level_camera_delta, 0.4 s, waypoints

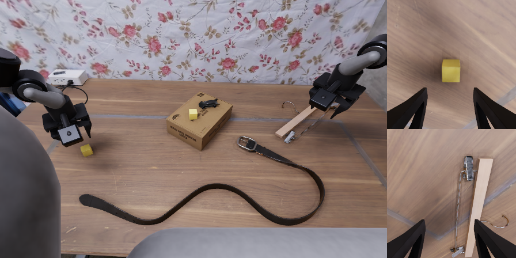R 384 352 430, 7 100 6, -64 0 77, 54. L -332 426 379, 0 100 0, -84 0 -55, 50. Base. Camera 503, 1 71 70, 100 -2 0

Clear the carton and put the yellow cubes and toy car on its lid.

R500500500500500500501 L492521499500500501502 B500500500
